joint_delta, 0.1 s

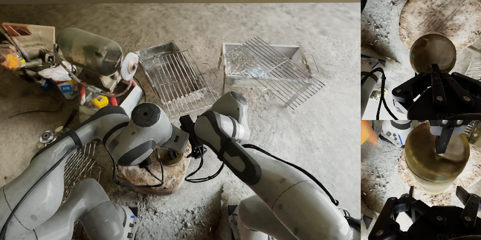R joints 9 -40 23 -154 52 114 73, 250 2 313, -13 51 -85, 92 38 8, 88. L joints -53 -52 2 -151 4 112 17, 220 52 383, 15 -15 -98, 92 37 9, 0. Camera -103 29 1158, 50 -2 -87, -2 -100 1

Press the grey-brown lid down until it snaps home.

L501501499502499498500501
